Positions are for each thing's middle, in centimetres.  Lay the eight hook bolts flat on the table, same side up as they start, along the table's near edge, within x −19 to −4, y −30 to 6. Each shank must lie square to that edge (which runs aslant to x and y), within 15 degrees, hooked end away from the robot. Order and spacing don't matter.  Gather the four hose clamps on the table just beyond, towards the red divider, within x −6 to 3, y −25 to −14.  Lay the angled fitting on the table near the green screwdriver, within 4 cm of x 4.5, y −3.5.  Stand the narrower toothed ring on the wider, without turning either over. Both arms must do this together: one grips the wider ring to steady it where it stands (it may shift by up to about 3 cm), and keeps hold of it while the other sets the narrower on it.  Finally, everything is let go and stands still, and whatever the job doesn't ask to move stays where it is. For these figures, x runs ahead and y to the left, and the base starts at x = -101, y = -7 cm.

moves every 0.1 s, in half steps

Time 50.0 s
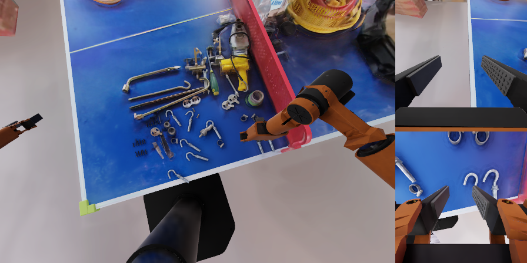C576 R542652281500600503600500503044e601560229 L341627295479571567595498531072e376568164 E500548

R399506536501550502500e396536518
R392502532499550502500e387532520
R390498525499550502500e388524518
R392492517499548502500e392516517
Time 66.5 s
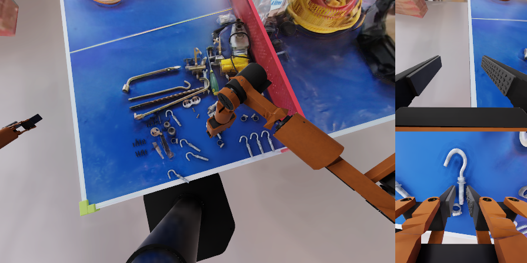C576 R510660289499600501587500549020e572566243 L340627295479571567595498532072e376568163 E500548

R500500500500502500495
R500500500500502500495
R500498500500500500495
R500500500500500500495
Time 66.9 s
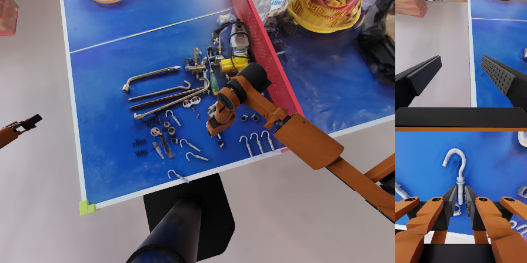C576 R511660289500600501587500549014e572566243 L340627295479571567595498532072e376568163 E500548

R500500500500500500495
R502500501500500500495
R500500500500500500495
R500500500500500500495
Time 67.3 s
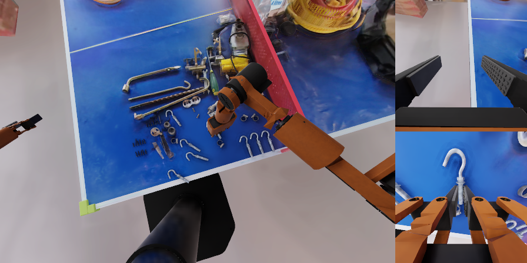C576 R511660290500600501587500549009e572566243 L340627295479571567595498532072e376568163 E500548

R500500500500500500495
R500500500500500500495
R500494500500500500508
R500488500
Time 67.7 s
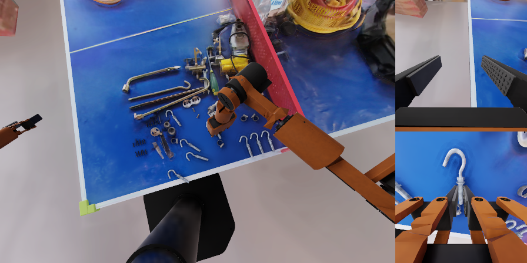C576 R510659289499600501587500549009e572566243 L340627295479571567595498532072e376568163 E500548

R500462500
R501438498
R502460501
R502490501
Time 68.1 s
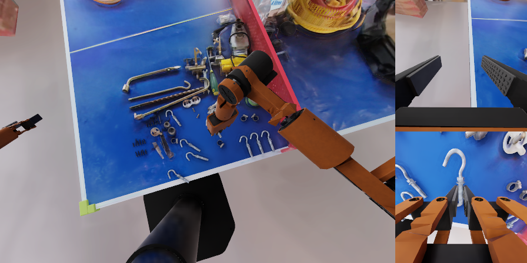C576 R510651289499600501587500549009e573565243 L340627295479571567595498532072e376568163 E500548

hold
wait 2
R525506474499508502500e523502472
R582510417499526502500e578500409
R629504377499536497500e613488366
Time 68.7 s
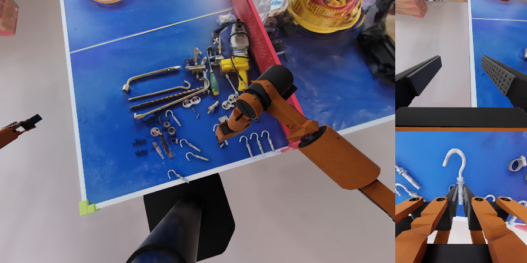C576 R521652278498600501593501537009e582565233 L340627295479571567595498532072e376568163 E500548

R613496393499528496500e593480389
R553496452501512498500e545486449
R513500491
hold
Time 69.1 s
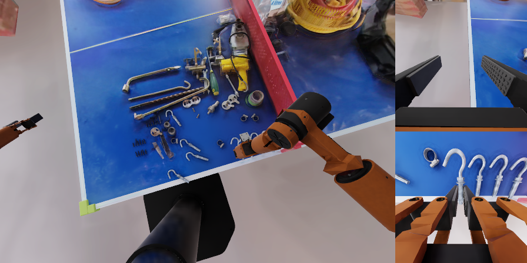C576 R532652268500600501596500528009e593563220 L341627295479571567595498531072e376568164 E500548

hold
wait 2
R498514499
R496528499498498499500
R499534498
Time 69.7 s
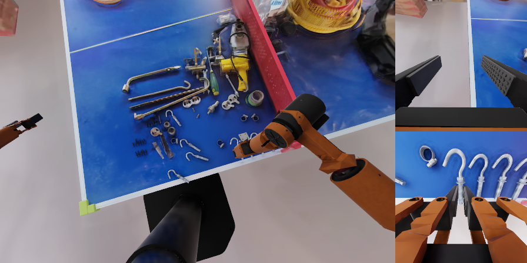C576 R532655268500600500596500529009e592564221 L341627295479571567595498531072e376568164 E500548

R498538499
R500524500
R500508500
R500502500502500501514
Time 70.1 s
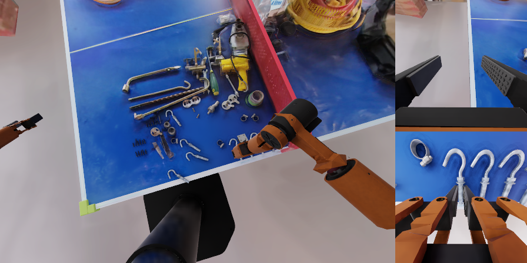C576 R532659269500600500596500529010e591564221 L341627295479571567595498531072e376568164 E500548

R500500500500500500511
R501500498500500500508
hold
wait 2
R500484500
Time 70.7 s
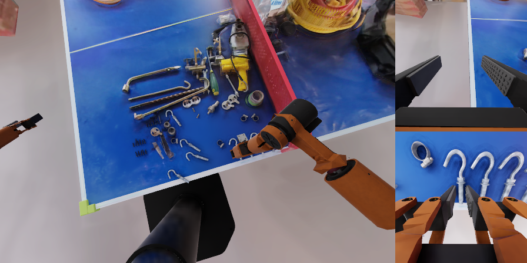C576 R532660269500600501596500529019e591564220 L341627295479571567595498531072e376568164 E500548

R500466500
R500462500500500500518
R500464500500500500518
R500480500500500500512
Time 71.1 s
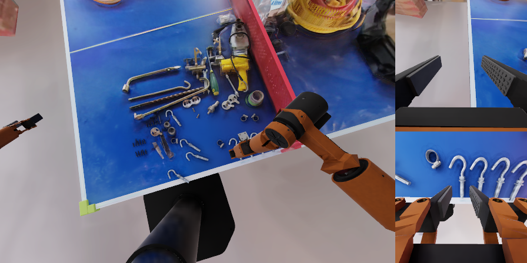C576 R531652269500600501596500530034e592563221 L341627295479571567595498531072e376568164 E500548

R500494500
hold
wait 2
R493502504499494502500e496502507
R471504514499478502500e478506525
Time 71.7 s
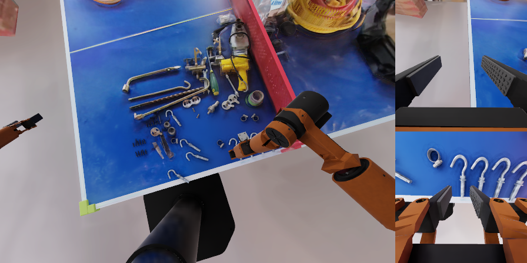C576 R530652269499600500594500534035e591564222 L341627295479571567595498531072e376568164 E500548

R444504527500460500500e457512545
R428502537500450500500e444512558
R427496540500448500500e444510560
R440494540502456501500e451504552
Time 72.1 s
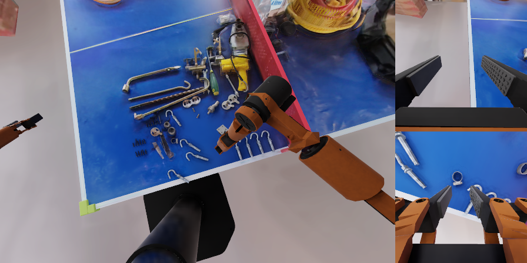C576 R516652277499600500576500565035e582566233 L341627295479571567595498531072e376568164 E500548

R461496526502472501500e470502530
R484498510500490500500e488500513
R495498503
hold
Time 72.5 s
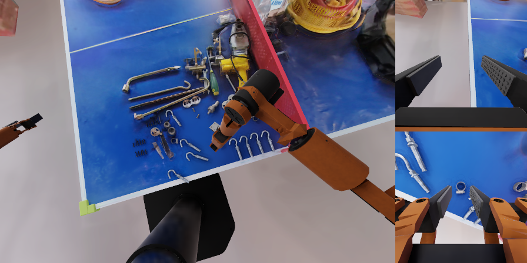C576 R513652279499600500570500572035e578566236 L341627295479571567595498531072e376568164 E500548

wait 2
R499512502502502501500
R499526502
R498534501
R500538500
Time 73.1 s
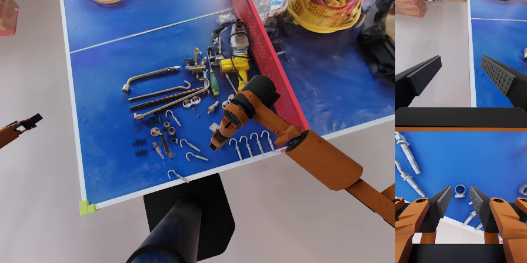C576 R513657280499600501571500571035e577566236 L341627295479571567595498531072e376568164 E500548

R500524500
R498508499
R498502499500500500495
R500500500500500500495
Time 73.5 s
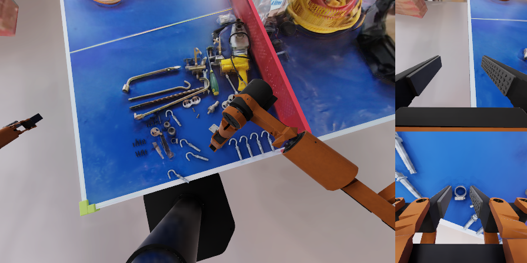C576 R512659279499600501571500571033e577566236 L341627295479571567595498531072e376568164 E500548

R500500500500500500495
R500500500500500500495
R500500500500500500495
R500500500500500500495
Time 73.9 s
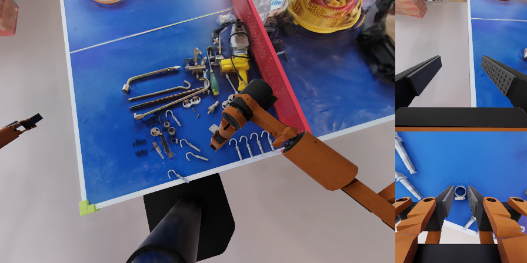C576 R512660279499600501571500571026e577566236 L341627295479571567595498531072e376568164 E500548

R500500500500500500495
R500500500500500500495
R500498500500500500495
R500500500500500500495
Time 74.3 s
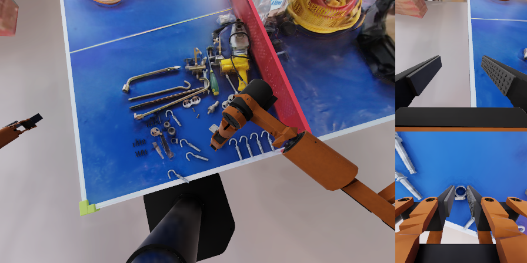C576 R512660279499600501571500571023e577566236 L341627295479571567595498531072e376568164 E500548

R500500500500500500495
R500492500500500500507
R500488500
R500464500
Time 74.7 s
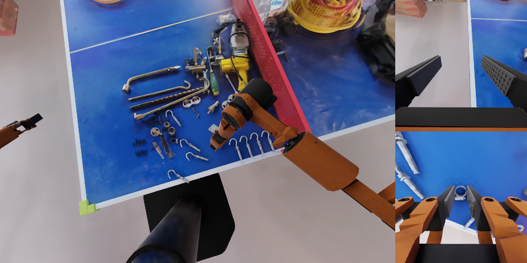C576 R512657279499600501570500571023e577566236 L341627295479571567595498531072e376568164 E500548

R500440500
R502462501
R502492501
hold
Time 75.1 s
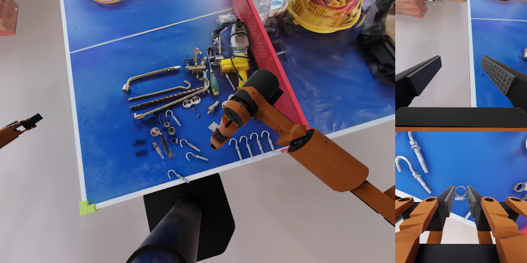C576 R512651279499600501570500571023e579566236 L341627295479571567595498531072e376568164 E500548

hold
R520502510500510500500e509498499
R570506536498532499500e533492495
R625506564496552499500e559486493
R656502577498562499500e570480490
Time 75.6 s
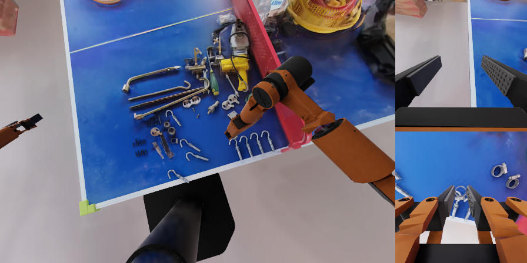C576 R526652287499600500584501554023e584565236 L341627295479571567595498531072e376568164 E500548

R653496572503558499500e568478490
R605494545503536499500e546484493
R542496519500514500500e520492498
R508498502
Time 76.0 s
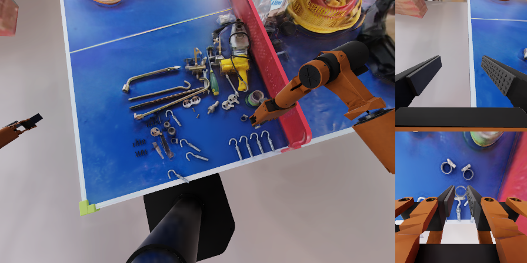C576 R549651297500600501596500527023e594561234 L341627295479571567595498531072e376568164 E500548

hold
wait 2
R499514502
R499530502502500499500
R499536502
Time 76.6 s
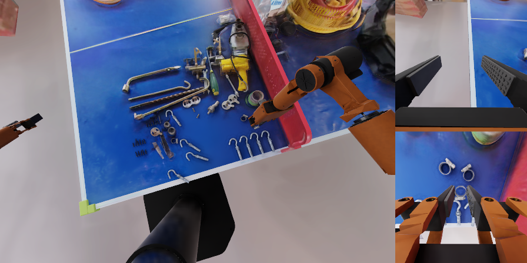C576 R549655297500600502596500527023e593562234 L341627295479571567595498531072e376568164 E500548

R500538500
R500522500
R498508499
R500502500500498500514
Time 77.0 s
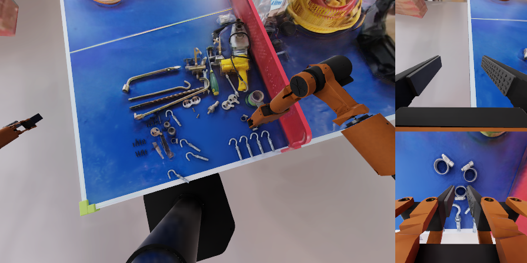C576 R549659297500600501596500527024e592562233 L341627295479571567595498531072e376568164 E500548

R500500500500498500511
R500500500500500500508
hold
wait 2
R500482500
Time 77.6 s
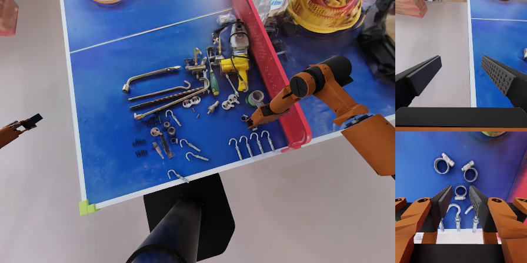C576 R549659297500600501596500527033e592562233 L341627295479571567595498531072e376568164 E500548

R500466500
R499460502500500500495
R502458501500500500495
R500476500500500500495
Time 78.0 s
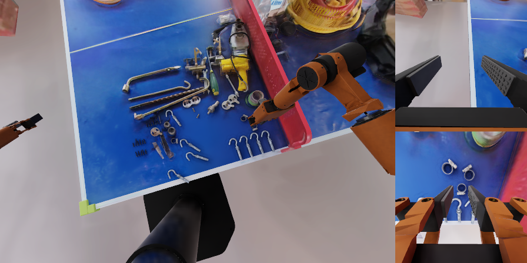C576 R548651297500600502596500528028e594561234 L341627295479571567595498531072e376568164 E500548

R500494500
hold
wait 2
R476506484498488501500e490504499
R408516445496456501500e459516498
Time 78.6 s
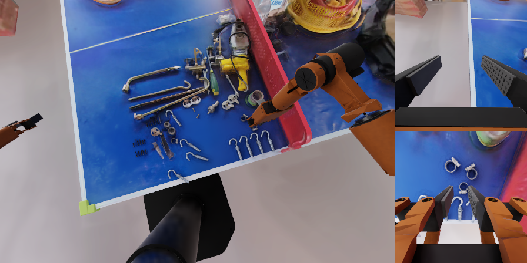C576 R544652294500600500593500536028e591562234 L341627295479571567595498531072e376568164 E500548

R338518402494422500500e421526497
R300506376496402501500e399528496
R296490373501396504500e395524495
R330480393505410504500e409516495
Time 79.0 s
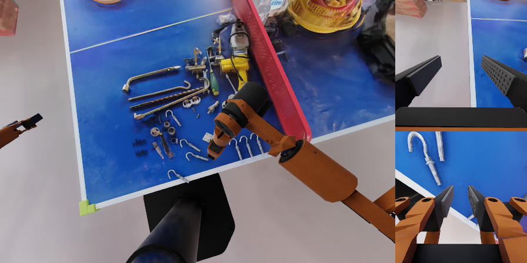C576 R505653269500600499547501588028e574567233 L341627295479571567595498531072e376568164 E500548

R395482434506444502500e440508498
R461492476502480501500e479502500
R492498498
hold
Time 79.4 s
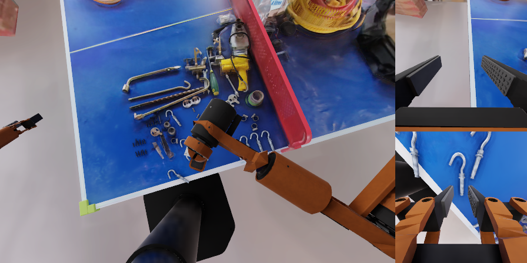C576 R495651262499600500531500595028e567568233 L341627295479571567595498531072e376568164 E500548

hold
hold
R500516500
R498534499499498502500
R498540499
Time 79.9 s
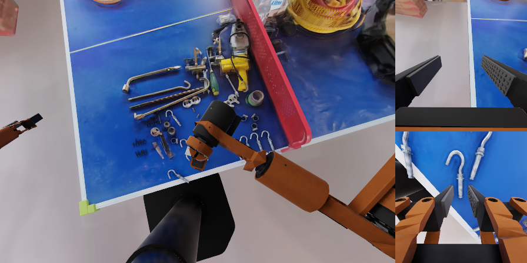C576 R495655263499600501531500595028e567568233 L341627295479571567595498531072e376568164 E500548

R500538500
R500524500
R498508499
R498502499500500500495
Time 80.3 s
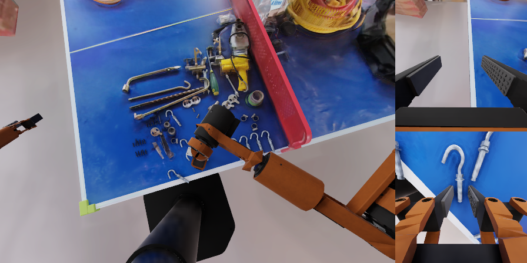C576 R495660264499600500531500595027e566568233 L341627295479571567595498531072e376568164 E500548

R500500500500500500495
R500500500500500500495
R500500500500500500495
R500498500500500500495
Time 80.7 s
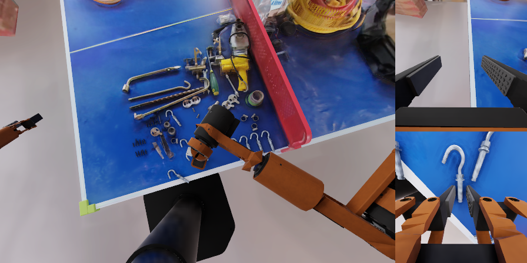C576 R495660263499600500531500595020e566568232 L341627295479571567595498531072e376568164 E500548

R499498502500500500495
R500500500500500500495
R500500500500500500495
R500500500500500500495
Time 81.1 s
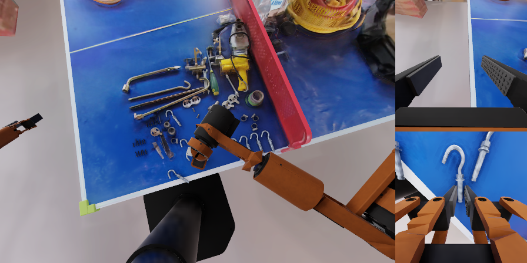C576 R495660263499600500531500595013e566568232 L341627295479571567595498531072e376568164 E500548

R500500500500500500495
R500500500500500500495
R500500500500500500495
R500500500500500500495
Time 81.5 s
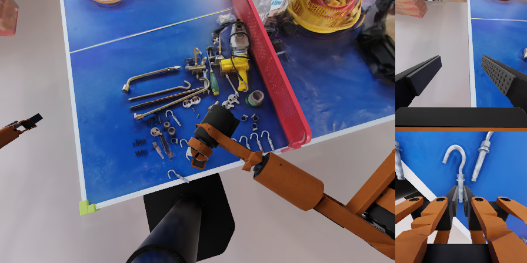C576 R495660263499600500531500595009e566568232 L341627295479571567595498531072e376568164 E500548

R500500500500500500495
R500494500500500500508
R500488500
R500462500
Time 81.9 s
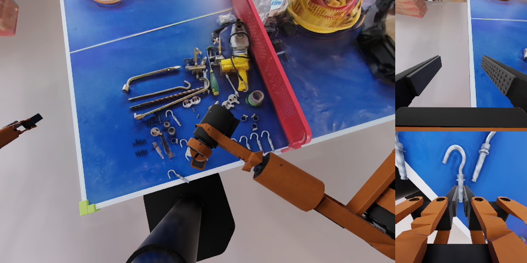C576 R495657263499600500530500595009e567568233 L341627295479571567595498531072e376568164 E500548

R500438500
R502460501
R502492501
hold
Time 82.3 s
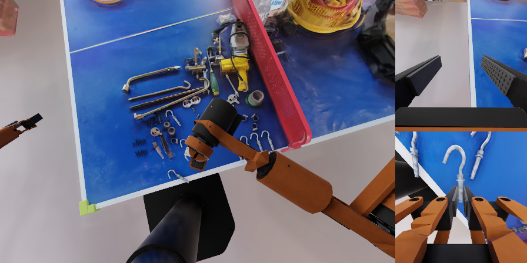C576 R495651263499600500530500595009e567568232 L341627295479571567595498531072e376568164 E500548

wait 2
R502500499500506500500e502500494
R513500500499524502500e508500481
R527498500499544504500e519500466
R544500501498558501500e524500455
